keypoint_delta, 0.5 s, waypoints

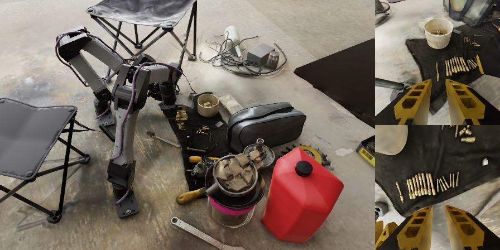R -60 911 996, 13 99 10, -10 12 -99, 22. L -85 902 1108, 79 60 -11, -12 -3 -99, 25. Camera 967, 0 70 71, 100 0 0

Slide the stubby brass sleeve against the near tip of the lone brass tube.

R504474497513492522509501515 L501496501502497496503496505
